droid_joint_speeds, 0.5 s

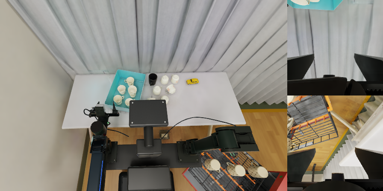R joints -89 95 23 6 -15 -16, 52 -519 68, 28 -41 -87, 92 38 12, 84. L joints 1 4 1 -2 2 0, 245 249 269, 100 1 -8, -1 100 0, 84. Camera -84 23 993, 47 0 -88, 0 -100 0

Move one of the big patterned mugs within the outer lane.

[-0.27, 0.50, 0.48, -0.20, 0.13, -0.06, 0.00, 0.00, 0.00, 0.00, 0.00, 0.00, 0.00, 0.00]
